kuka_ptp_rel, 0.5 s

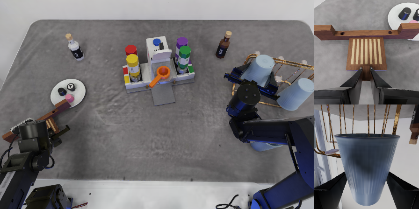R joints 15 97 31 69 49 177, 416 -328 176, 83 -55 -2, 55 83 -5, 68. L joints 9 46 19 -26 -17 -24, 208 387 55, 48 39 -78, 63 -78 0, 14. Camera -1 -3 726, 46 2 -89, 2 -100 -1

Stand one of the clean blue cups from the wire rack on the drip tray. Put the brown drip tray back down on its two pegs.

R: PTP_REL {A1 0.03, A2 -11.40, A3 5.48, A4 -16.72, A5 -0.19, A6 -0.11}
R: GRIP(26.6)
L: PTP_REL {A1 -36.39, A2 23.55, A3 13.33, A4 -3.12, A5 -14.12, A6 -25.92}
L: GRIP(0.0)
